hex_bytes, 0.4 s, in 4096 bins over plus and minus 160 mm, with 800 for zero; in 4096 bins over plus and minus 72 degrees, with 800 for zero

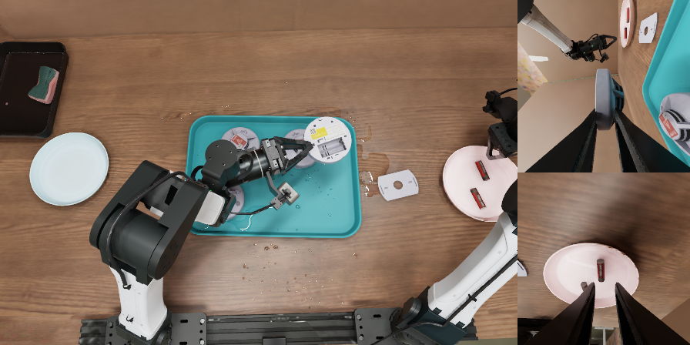R 522 739 298, 5 99 -15, 98 -1 21, 27. L 89 669 284, 94 1 33, -5 99 12, 23. Camera 809, -1 94 33, 100 1 0

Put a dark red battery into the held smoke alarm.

8027FB80D8078027FDB64800800800800800800FFF
